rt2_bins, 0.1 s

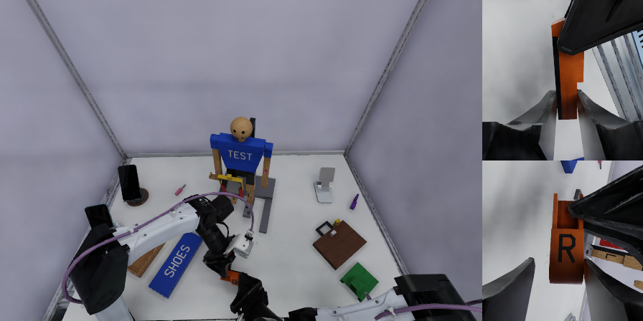R 114 -23 109, 63 66 -41, 43 15 89, 51. L 151 25 111, -51 -51 -69, -86 40 33, 19. Camera -79 -18 836, 69 -1 -72, -2 -100 0

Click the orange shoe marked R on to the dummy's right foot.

0 128 128 128 128 128 128 108 128 128 128 128 128 128 255
